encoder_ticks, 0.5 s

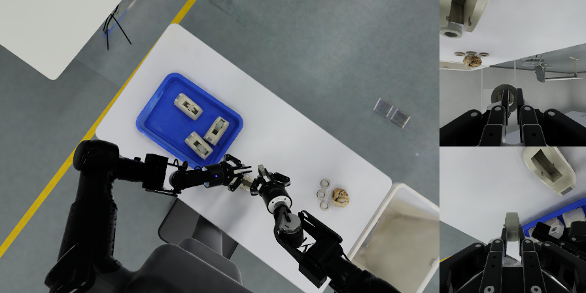R joints 79 -12 -28 92 109 -10 28, 338 -15 170, 33 37 -87, -77 64 -2, 18. L joints -35 22 7 -83 130 21 19, 319 34 143, 61 -67 -43, 75 66 2, 12. Camera 306 148 1003, 3 2 -100, 56 -83 0
2943,1914,1729,3099,3283,1937,2371,18,1653,2300,2125,1107,3526,2287,2269,12

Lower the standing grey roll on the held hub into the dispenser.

2956,1927,1674,3102,3188,1938,2319,0,1545,2422,2185,979,3479,2162,2206,11
